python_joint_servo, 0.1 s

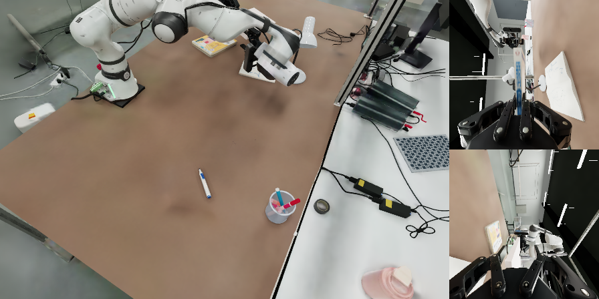R joints 9 61 12 -62 55 58 143, 450 -135 253, -88 48 1, 1 0 100, 70. L joints -62 7 -16 -156 116 104 -73, 319 118 219, 95 -29 -12, -12 2 -99, 16. Camera 861 -1163 862, -24 54 -80, 88 47 6
right.servo_j([0.165, 1.065, 0.213, -1.085, 0.965, 1.017, 2.492])
right.gripper.move(0.070)
left.servo_j([-1.090, 0.114, -0.275, -2.721, 2.031, 1.810, -1.273])
left.gripper.move(0.016)

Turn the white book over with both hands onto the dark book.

right.servo_j([0.164, 1.055, 0.213, -1.094, 0.967, 1.020, 2.489])
left.servo_j([-1.042, 0.029, -0.240, -2.788, 2.000, 1.889, -1.279])
left.gripper.move(0.000)
